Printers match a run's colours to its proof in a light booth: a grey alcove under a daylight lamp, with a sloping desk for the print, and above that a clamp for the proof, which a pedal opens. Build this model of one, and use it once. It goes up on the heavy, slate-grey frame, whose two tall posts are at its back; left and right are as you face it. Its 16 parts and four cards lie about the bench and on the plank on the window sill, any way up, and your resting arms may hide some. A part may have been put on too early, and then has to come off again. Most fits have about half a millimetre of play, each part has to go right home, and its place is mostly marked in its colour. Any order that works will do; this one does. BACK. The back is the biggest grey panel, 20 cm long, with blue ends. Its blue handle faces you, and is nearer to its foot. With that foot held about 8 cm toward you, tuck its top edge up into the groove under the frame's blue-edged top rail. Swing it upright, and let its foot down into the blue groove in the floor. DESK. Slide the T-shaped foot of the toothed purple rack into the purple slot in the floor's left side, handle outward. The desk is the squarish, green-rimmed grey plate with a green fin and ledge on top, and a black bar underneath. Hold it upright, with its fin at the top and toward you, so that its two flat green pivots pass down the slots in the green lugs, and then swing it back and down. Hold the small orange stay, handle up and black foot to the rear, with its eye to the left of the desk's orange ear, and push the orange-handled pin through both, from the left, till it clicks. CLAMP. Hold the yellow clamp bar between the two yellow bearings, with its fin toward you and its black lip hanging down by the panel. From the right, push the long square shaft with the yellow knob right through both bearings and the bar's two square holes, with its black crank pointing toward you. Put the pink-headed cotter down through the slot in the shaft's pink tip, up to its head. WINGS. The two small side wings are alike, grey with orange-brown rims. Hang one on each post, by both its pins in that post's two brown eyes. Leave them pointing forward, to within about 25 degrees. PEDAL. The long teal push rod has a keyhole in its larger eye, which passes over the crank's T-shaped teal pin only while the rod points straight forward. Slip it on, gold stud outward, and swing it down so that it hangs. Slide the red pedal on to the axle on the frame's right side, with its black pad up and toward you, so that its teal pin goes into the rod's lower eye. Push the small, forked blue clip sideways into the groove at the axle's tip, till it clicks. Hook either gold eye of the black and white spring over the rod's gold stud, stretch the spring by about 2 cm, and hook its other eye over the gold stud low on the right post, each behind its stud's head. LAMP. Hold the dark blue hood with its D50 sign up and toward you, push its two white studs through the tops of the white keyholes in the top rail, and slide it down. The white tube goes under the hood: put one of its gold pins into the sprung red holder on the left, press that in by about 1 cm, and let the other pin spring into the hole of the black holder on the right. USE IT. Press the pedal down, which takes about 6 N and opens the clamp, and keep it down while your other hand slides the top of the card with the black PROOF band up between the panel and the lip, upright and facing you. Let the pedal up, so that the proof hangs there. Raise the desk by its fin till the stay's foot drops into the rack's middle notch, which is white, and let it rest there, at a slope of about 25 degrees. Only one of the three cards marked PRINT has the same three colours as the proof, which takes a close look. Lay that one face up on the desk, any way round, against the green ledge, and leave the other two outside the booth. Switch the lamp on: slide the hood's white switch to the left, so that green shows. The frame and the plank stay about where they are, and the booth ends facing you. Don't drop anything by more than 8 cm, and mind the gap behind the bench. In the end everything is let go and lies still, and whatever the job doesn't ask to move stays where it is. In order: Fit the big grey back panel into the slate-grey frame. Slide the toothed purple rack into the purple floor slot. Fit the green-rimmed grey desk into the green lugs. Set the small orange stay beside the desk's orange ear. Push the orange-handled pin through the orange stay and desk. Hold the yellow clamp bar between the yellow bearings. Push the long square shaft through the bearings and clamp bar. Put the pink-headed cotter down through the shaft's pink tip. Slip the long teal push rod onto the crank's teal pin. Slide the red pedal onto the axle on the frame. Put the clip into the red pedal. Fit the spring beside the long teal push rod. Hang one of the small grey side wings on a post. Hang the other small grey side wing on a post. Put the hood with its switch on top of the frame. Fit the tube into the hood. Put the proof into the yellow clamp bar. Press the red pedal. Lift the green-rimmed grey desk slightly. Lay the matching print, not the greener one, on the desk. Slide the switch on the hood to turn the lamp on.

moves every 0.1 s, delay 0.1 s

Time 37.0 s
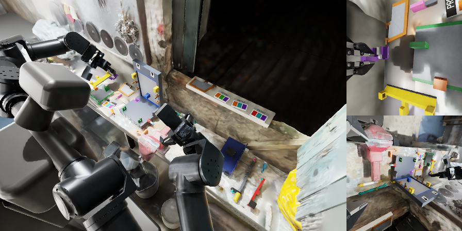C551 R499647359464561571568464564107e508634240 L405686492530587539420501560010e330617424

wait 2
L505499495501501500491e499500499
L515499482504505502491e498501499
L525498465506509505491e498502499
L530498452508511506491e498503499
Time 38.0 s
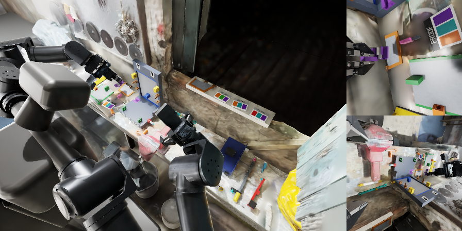C551 R499647359464561571568464564107e508634240 L420683470531583547432485572010e329619423

L500501495
L498501499
L499501500
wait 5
L512508493498499498491e507507503
L539524478492495494491e524524508
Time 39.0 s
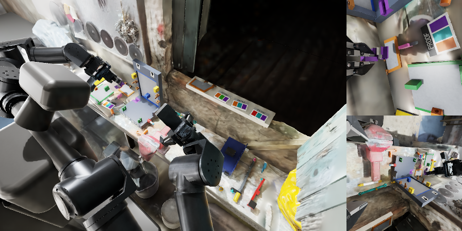C551 R499647359464561571568464564107e508634240 L422683468532582547432485572010e330620424

L557538461487491493491e538539510
L546536461488493495491e534535506
L521519478494497498491e516517501
L504505495
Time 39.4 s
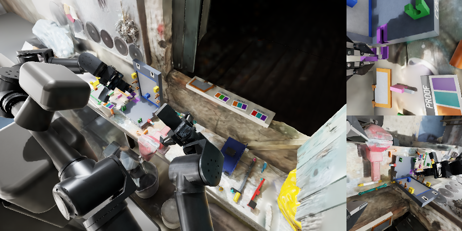C551 R499647359464561571568464564107e508634240 L439694456534586539425500566010e340630426

hold
hold
hold
L502500499
L503500498
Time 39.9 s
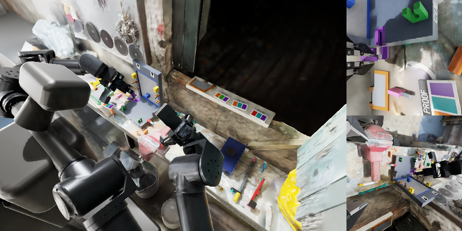C551 R499647359464561571568464564107e508634240 L439695455534586539424500566010e341631426

L503500498
L503500498500501500491
L503500498
L503499499
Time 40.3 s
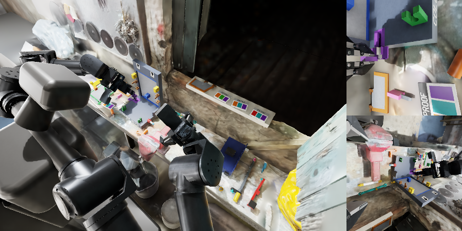C551 R499647359464561571568464564107e508634240 L440695454534586538425500566010e342632426

L503499499
L503499498
L504499497
L505499496
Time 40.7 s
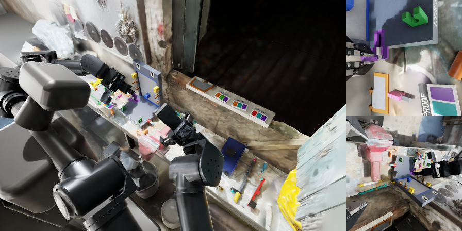C551 R499647359464561571568464564107e508634240 L440695454533586539425499566010e342632426

L506499495
L506499494
L507499494
L508499493
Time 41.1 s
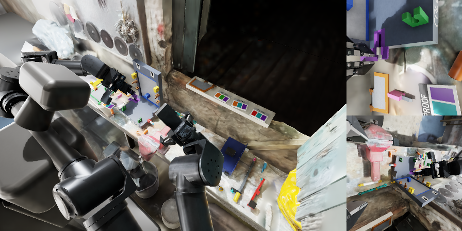C551 R499647359464561571568464564107e508634240 L441695454532586540424498565010e343633427

L509499492
L510499491
L500500500500500500491
hold
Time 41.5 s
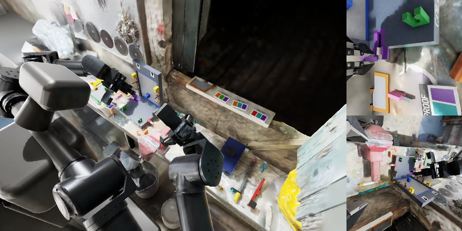C551 R499647359464561571568464564107e508634240 L441695455531586541424497565010e343633427

hold
hold
hold
L500499499
L499498500499501499491
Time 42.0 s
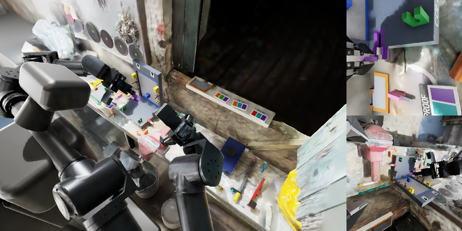C551 R499647359464561571568464564107e508634240 L441695454532586540424498565010e343633427

L498497500499502498491
L498497501
L499499501
hold
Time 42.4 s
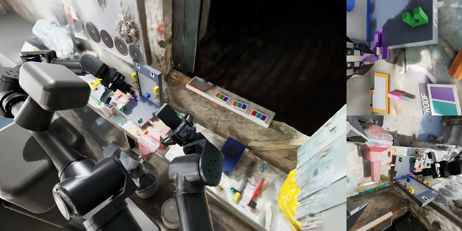C551 R499647359464561571568464564107e508634240 L440695454534586538425500566010e342632426

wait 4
L501500500499499500491
L501500500
hold
L501500500
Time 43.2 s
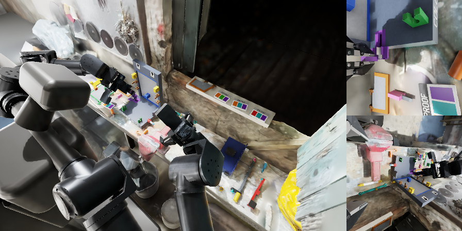C551 R499647359464561571568464564107e508634240 L440695454534586538425500566010e342632426

L502500499
L503499498
L503500497
L504500496
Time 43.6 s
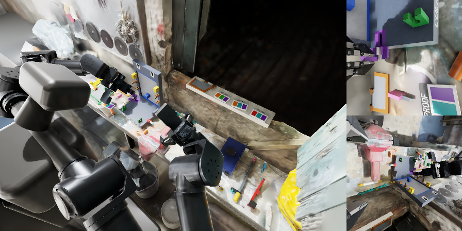C551 R499647359464561571568464564107e508634240 L440695454533586539424500565010e342632426

L505500495
L505500495
L505500495
L506500495
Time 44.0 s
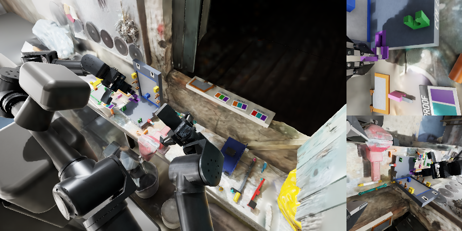C551 R499647359464561571568464564107e508634240 L441694454533586539424499565010e343633427

L500500500500500500491
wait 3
L500500500
L498500501499501499491
L498500501
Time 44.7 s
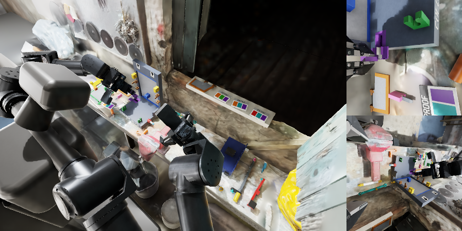C551 R499647359464561571568464564107e508634240 L441694454533586539424500565010e343633427

L498500501
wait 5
L500499500
hold
hold
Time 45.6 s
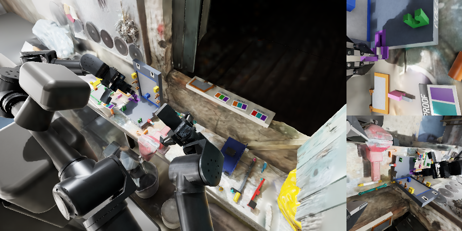C551 R499647359464561571568464564107e508634240 L440695454533586538424500565010e342632426

L502500499
L502500498
L503500497
L504500497
L506500495
L507500494
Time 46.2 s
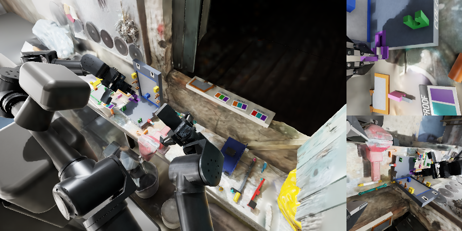C551 R499647359464561571568464564107e508634240 L441694454533586539424500565010e343632427

L507500493
L509500492
L510500490
L512500489499502498491
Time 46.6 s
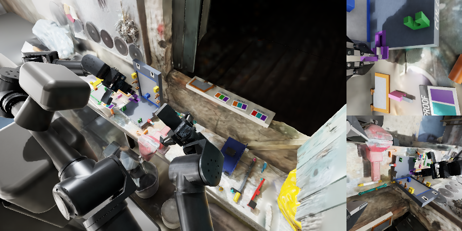C551 R499647359464561571568464564107e508634240 L441694454531586540423498564010e344633427

L500500500500500500491
hold
hold
L502500499
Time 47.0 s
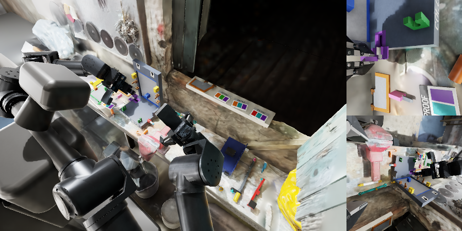C551 R499647359464561571568464564107e508634240 L441694454531586541423497564010e344633427

L502500499
L500500500499501499491
L499501500499502498491
L498501501499502498491
hold
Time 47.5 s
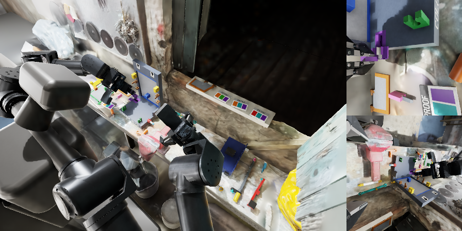C551 R499647359464561571568464564107e508634240 L441694454533586539424499565010e343632427

hold
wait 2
L499501499
L499501498
hold
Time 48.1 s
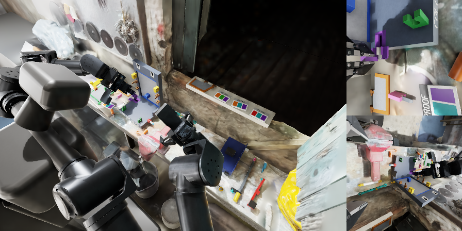C551 R499647359464561571568464564107e508634240 L441694454534586539425500566010e342632426

hold
L500500499
L501500498
L503500497
L505500496
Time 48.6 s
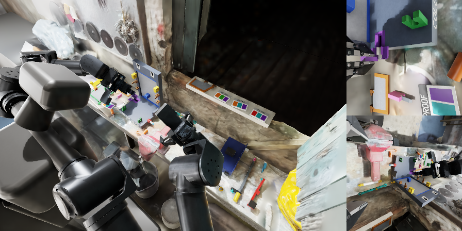C551 R499647359464561571568464564107e508634240 L441694454534586539425500566010e342632426

L506500494
L507500494
L506500495
L505500495
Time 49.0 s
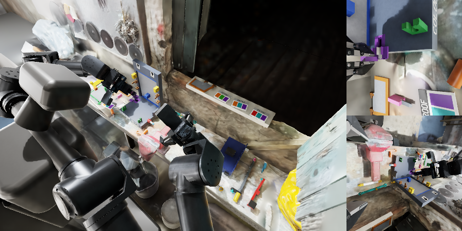C551 R499647359464561571568464564107e508634240 L443694452534586539425500566010e344633427

L505500496
L506500495
L505501496
L504501496
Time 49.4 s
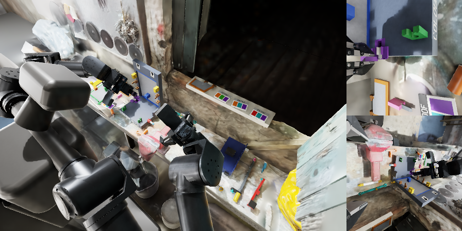C551 R499647359464561571568464564107e508634240 L444694451534586539425500566010e345634427

L504500496
L504500496
L505500496
L504500496
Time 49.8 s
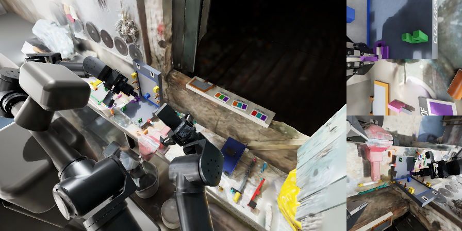C551 R499647359464561571568464564107e508634240 L445694450534586539424500566010e346635427

L504500496
L504500497
L504500496
L504500497
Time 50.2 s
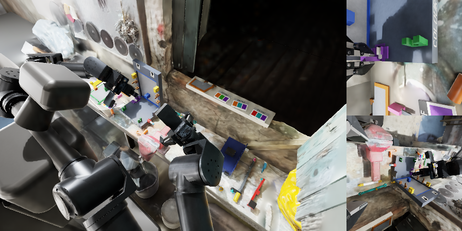C551 R499647359464561571568464564107e508634240 L446694449534586539425500566010e347635427

L503500497
L503500497
L503500497
L504500496
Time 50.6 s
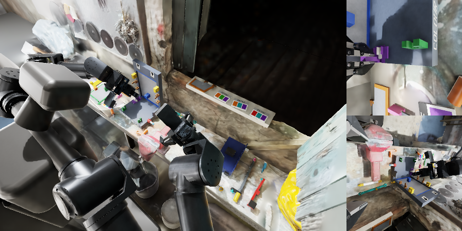C551 R499647359464561571568464564107e508634240 L447694449533586539424500566010e347635427

L503500497
L502500498
L502500498
L502500498
L502500498
L502500498
L502500498
L502500498
L502500498499500499514
L502500498499500499514
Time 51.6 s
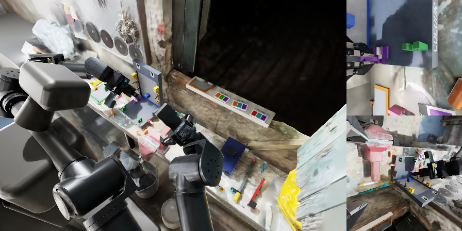C551 R499647359464561571568464564107e508634240 L447694448533586539424499565010e348636427

L501500498499500500512
hold
L500500502
hold
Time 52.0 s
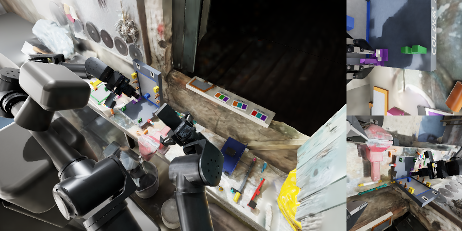C551 R499647359464561571568464564107e508634240 L448695447534586538425500566022e348636427

hold
L496493498
L493486495501500500500
L490476491
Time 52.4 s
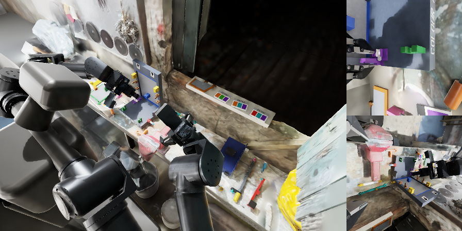C551 R499647359464561571568464564107e508634240 L447693446533586538425500566022e347635427

L489470489
L493479494
L498491499
hold
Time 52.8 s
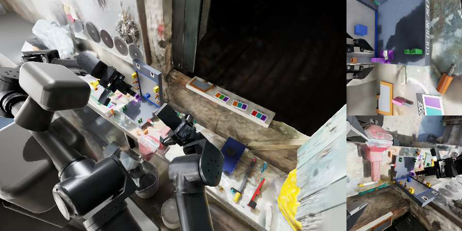C551 R499647359464561571568464564107e508634240 L444685443534586539425500566022e344632427

hold
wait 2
L494500506500500501500e496497500
L478502518499501504500e486490498
L455503533497501506500e474480495
